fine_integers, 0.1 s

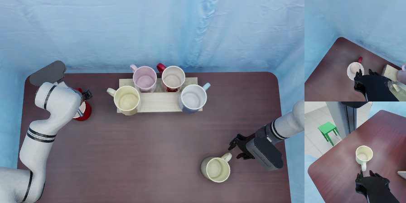R 242 -296 91, -27 32 -91, 76 65 0, 33. L 440 226 126, 19 9 -98, 46 -89 0, 34. Camera 255 -8 983, 19 -1 -98, -5 -100 0
24189,-29592,9120,-11419,-24839,-2542,3266,44048,22633,12572,-29926,-7219,-3258,3372

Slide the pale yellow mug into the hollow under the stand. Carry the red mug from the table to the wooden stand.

24044,-29388,8785,-11511,-24797,-2572,3250,44087,22641,12239,-29928,-7200,-3254,3233
